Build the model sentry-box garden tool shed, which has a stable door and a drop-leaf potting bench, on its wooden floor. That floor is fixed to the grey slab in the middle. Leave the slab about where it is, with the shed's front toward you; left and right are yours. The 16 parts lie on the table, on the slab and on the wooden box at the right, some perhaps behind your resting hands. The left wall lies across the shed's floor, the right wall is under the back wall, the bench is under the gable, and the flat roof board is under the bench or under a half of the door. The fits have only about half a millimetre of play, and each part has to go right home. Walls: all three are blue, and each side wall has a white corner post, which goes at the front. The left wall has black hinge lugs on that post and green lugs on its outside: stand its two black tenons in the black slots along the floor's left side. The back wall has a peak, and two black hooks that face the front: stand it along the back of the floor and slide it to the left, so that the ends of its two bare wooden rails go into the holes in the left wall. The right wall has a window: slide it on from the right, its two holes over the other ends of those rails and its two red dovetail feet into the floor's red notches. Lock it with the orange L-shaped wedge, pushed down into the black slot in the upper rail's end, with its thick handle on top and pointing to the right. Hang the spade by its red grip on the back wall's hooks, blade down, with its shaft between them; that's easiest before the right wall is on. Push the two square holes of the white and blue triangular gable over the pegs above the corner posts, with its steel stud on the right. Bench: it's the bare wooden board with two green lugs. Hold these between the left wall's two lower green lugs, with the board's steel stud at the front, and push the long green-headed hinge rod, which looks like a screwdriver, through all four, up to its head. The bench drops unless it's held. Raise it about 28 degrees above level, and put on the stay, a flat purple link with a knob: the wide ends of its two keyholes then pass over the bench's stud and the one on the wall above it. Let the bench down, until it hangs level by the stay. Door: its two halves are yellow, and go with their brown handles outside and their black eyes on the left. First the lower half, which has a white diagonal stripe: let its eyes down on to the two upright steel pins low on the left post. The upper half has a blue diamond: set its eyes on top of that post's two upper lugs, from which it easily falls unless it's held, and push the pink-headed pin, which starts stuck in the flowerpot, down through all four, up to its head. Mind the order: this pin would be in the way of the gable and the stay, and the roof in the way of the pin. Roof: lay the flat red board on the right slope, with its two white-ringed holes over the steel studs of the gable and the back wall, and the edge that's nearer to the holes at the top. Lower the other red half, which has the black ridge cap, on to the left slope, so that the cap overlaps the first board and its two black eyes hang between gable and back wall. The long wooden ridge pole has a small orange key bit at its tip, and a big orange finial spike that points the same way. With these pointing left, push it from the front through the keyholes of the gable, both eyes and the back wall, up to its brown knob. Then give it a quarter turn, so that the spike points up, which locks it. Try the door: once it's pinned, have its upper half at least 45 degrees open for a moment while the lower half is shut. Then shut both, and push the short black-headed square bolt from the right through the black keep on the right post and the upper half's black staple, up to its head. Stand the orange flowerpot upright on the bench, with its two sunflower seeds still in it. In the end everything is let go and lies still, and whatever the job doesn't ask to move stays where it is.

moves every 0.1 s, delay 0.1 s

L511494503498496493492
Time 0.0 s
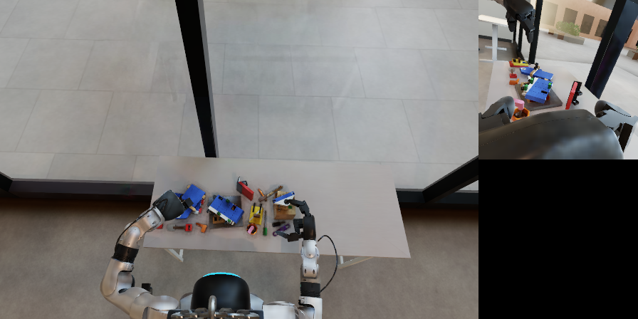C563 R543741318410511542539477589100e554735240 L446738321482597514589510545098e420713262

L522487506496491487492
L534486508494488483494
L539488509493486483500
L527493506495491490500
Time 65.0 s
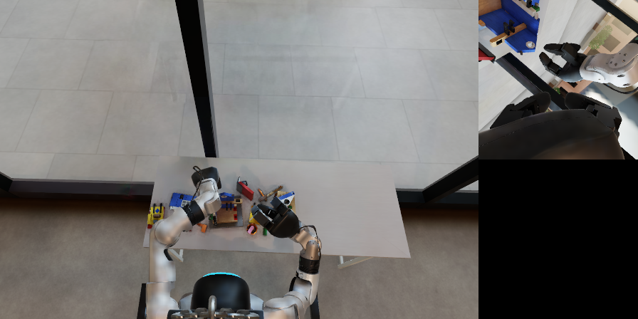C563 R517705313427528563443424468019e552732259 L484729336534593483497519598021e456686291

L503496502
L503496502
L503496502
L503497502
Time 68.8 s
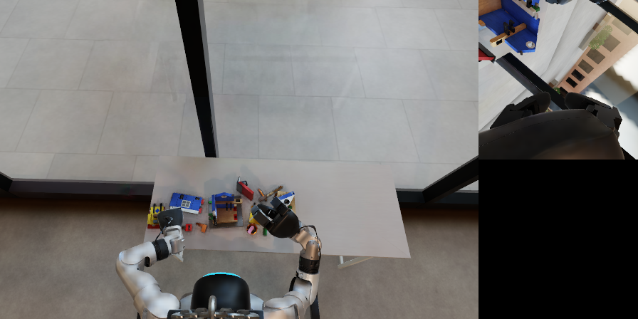C563 R517705313427528563443424468019e552732259 L445768317501600501500499600021e429710276

L500504496
L499504496
L499504496
L500504495
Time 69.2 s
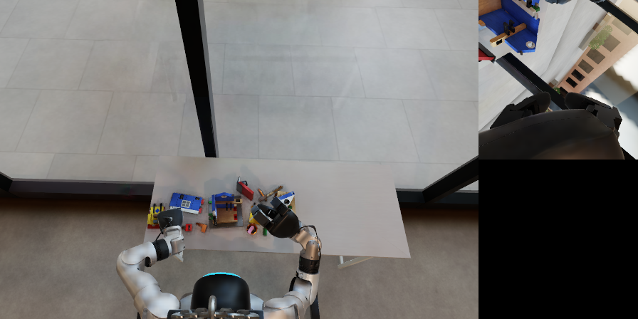C563 R517705313427528563443424468019e552732259 L445768317500600501500499600021e429711276

L500502497
L500501498
hold
hold
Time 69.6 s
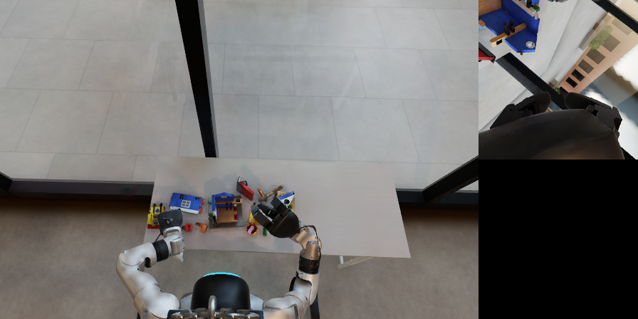C563 R517705313427528563443424468019e552732259 L444769316500600501499499600021e429711275

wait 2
L500503500
L500506500
L500506500
L501506501
L501507501
L501506500
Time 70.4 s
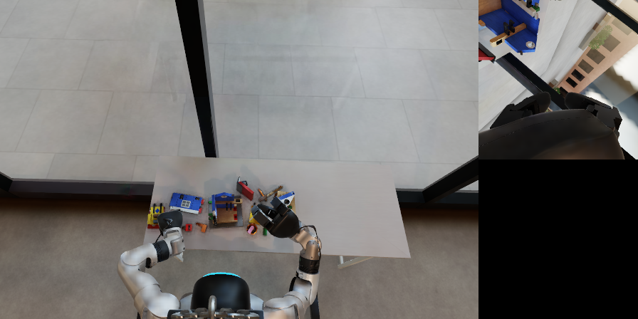C563 R517705313427528563443424468019e552732259 L444771316501600500499500600021e429712275

L500507499
L501508499
L501507500
L501506501
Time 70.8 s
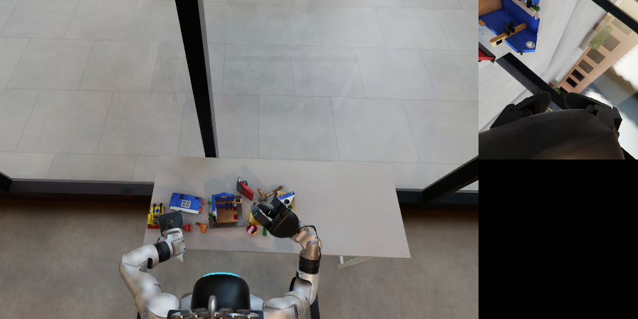C563 R517705313427528563443424468019e552732259 L444773315501600500499500600021e430714275

L501507500
L502508499
L501507499
L500500500
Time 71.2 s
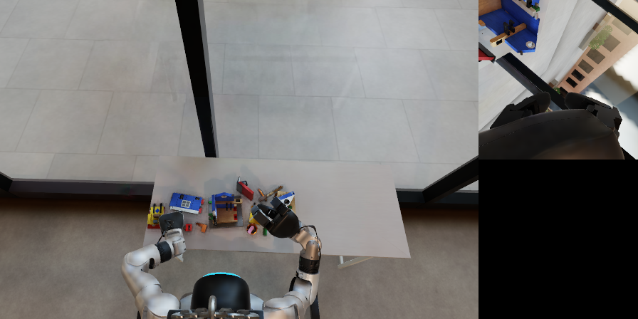C563 R517705313427528563443424468019e552732259 L445775316501600501499499600022e431715275

L500500500500500500500
L500500498
hold
hold
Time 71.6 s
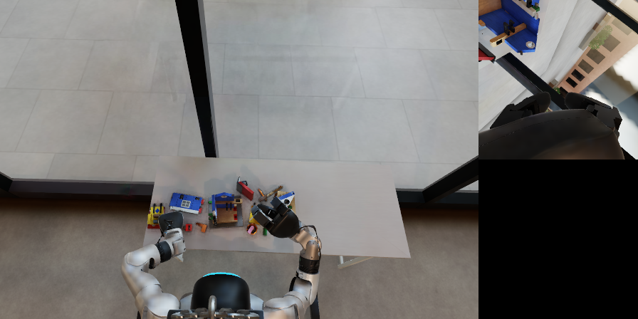C563 R517705313427528563443424468019e552732259 L444775316500600502498498600023e431715275

L502501499500500500476
L502501499499500500476
L501501499499500500484
L501501500
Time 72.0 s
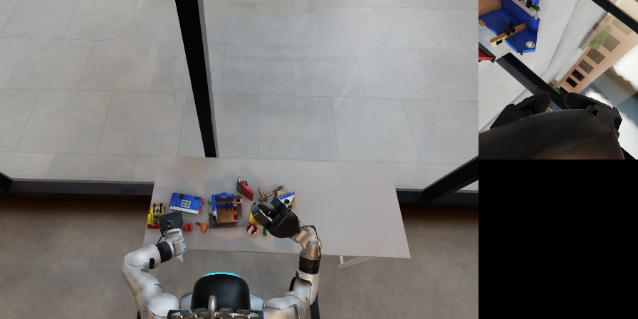C563 R517705313427528563443424468019e552732259 L444775316500600502498498600007e431715275

L501502500
L501502500
L501502500
L502502499
L502502499
L502502499
L502502499
L502502499
L501502499
L501502498
L501502498
L501502498
L501497499
L501492498
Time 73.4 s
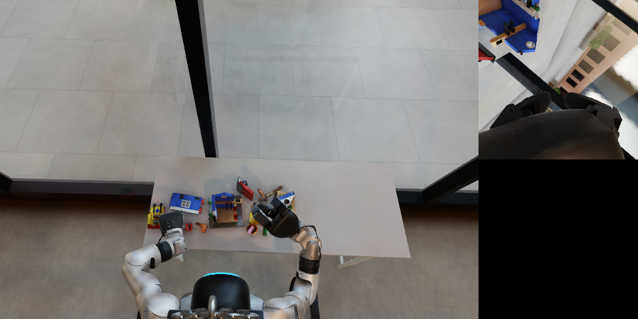C563 R517705313427528563443424468019e552732259 L444775316500600501498499600007e431715275

L500484499
L500476501
L500481502
L501490501
